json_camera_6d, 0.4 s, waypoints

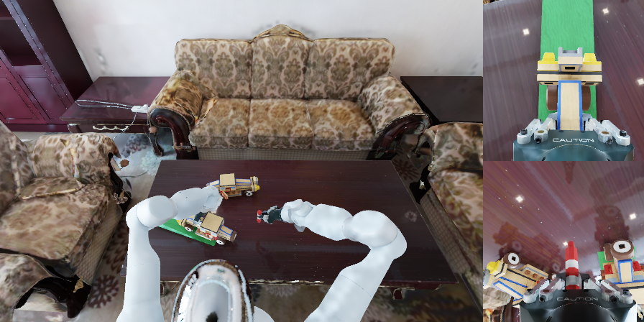R 94 278 1249, -56 21 80, -58 59 -56, 19. L -244 327 1330, -33 56 76, 36 -67 65, 31. Camera 1262, -3 -70 -71
{"right": {"position": [0.094, 0.278, 1.249], "rotation": [0.587, 0.782, 0.209, -0.583, 0.588, -0.561], "gripper": 0.019}, "left": {"position": [-0.244, 0.327, 1.330], "rotation": [-0.874, -0.486, -0.021, 0.356, -0.669, 0.653], "gripper": 0.031}}

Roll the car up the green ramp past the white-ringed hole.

{"right": {"position": [0.094, 0.277, 1.249], "rotation": [0.588, 0.781, 0.210, -0.582, 0.589, -0.560], "gripper": 0.000}, "left": {"position": [-0.278, 0.316, 1.336], "rotation": [-0.870, -0.491, -0.041, 0.349, -0.673, 0.652], "gripper": 0.026}}
